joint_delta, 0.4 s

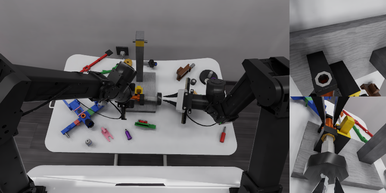R joints 8 128 39 54 -63 -64, 344 -98 62, 23 94 -25, 87 -9 49, 10. L joints -38 111 62 -12 -3 -123, 345 33 65, 37 -27 -89, 92 -2 39, 17. Camera 0 -1 700, 48 -2 -88, 1 -100 3

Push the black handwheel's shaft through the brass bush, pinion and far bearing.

R509499507482505497499 L500500500500500500483
